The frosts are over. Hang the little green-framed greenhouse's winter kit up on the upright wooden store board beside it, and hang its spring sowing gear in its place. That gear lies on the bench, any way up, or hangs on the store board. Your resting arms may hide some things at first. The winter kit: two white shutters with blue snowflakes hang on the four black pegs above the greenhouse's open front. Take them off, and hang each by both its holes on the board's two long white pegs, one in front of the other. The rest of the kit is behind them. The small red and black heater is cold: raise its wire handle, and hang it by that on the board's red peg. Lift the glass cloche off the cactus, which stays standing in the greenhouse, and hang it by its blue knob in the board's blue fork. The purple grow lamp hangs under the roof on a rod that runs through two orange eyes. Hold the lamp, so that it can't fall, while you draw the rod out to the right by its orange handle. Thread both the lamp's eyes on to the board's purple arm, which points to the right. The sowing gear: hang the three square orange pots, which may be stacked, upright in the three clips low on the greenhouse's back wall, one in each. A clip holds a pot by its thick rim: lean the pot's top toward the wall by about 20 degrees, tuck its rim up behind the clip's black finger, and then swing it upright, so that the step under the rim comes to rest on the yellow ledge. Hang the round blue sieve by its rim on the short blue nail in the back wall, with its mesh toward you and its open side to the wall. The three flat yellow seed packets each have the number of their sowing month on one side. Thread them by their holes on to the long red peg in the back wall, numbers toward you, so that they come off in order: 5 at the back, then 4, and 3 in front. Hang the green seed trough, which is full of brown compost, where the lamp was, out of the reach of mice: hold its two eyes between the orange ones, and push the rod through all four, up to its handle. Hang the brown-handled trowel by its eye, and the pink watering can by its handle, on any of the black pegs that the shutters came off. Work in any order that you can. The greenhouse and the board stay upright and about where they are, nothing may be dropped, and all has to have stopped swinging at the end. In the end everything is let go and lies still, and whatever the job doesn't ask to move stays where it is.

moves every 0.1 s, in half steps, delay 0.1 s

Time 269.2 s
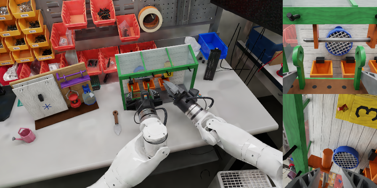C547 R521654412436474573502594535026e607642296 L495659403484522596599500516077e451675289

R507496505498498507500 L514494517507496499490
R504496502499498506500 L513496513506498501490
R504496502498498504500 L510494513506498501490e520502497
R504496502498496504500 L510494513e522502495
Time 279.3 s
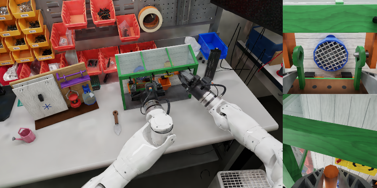C547 R537649425435472571494594532017e602642302 L498658417481514597598501519077e457671295

R483504495
R481504495
R479504493
R479504493
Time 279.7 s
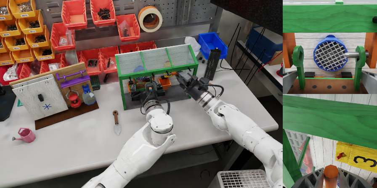C547 R535649425435472571494594532017e602642302 L498658417481514597598501519077e457671295

R481504495
R481504495
R481504495
R479504493
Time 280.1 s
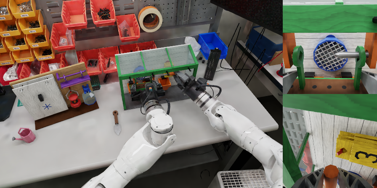C547 R532649424435472571494594532017e602642302 L498658417481514597598501519077e457671295

R479504493
R479504493
R479504493
R478504495
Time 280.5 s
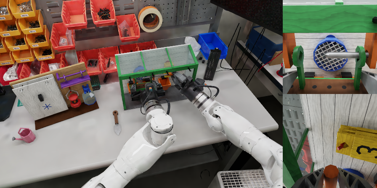C547 R529649424436472571494594532017e602642302 L498658417481514597598501519077e457671295

R478504495
R479504493
R479504493
R479504493
